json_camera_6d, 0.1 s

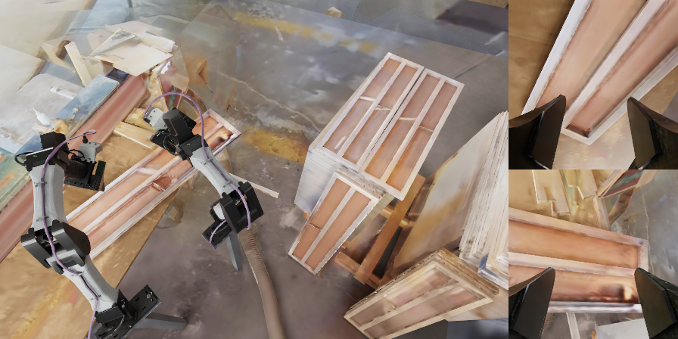R -293 -144 1038, -55 -39 74, 58 -82 -1, 87. L -573 57 991, 6 18 98, 98 20 -9, 67. Camera 1060, 0 -50 -86
{"right": {"position": [-0.293, -0.144, 1.038], "rotation": [-0.608, -0.423, -0.672, 0.577, -0.817, -0.008], "gripper": 0.087}, "left": {"position": [-0.573, 0.057, 0.991], "rotation": [0.209, -0.963, 0.169, 0.976, 0.195, -0.092], "gripper": 0.067}}

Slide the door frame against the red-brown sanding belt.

{"right": {"position": [-0.246, -0.130, 1.057], "rotation": [-0.572, -0.605, -0.554, 0.707, -0.706, 0.041], "gripper": 0.087}, "left": {"position": [-0.548, 0.043, 1.021], "rotation": [0.330, -0.933, 0.141, 0.937, 0.306, -0.166], "gripper": 0.066}}
